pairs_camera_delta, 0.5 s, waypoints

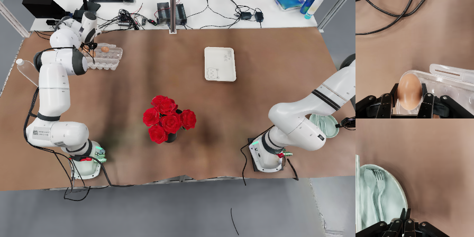R 1020 47 1234, -45 31 84, 88 28 37, 4. L -687 -518 1457, -47 28 84, 88 13 45, 43. Camera 1160, 1 -40 -91

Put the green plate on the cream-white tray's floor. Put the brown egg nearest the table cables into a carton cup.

R: position x=-4 y=-20 z=-32 rotation rx=+0.1 ry=+0.0 rz=-0.1 grip=-4 | L: position x=+5 y=-13 z=-49 rotation rx=+0.1 ry=+0.2 rz=-0.2 grip=-1
